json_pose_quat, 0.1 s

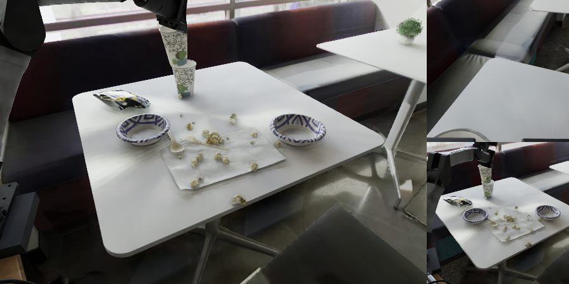R 499 394 239, 71 58 -40, 59 -80 -12, 5. Camera 318 -465 443, 24 78 -58, 95 -31 -2
{"arm": {"position": [0.499, 0.394, 0.239], "rotation": [0.220, -0.805, -0.228, -0.502], "gripper": 0.005}}

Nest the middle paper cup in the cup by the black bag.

{"arm": {"position": [0.521, 0.418, 0.236], "rotation": [0.228, -0.789, -0.220, -0.526], "gripper": 0.003}}
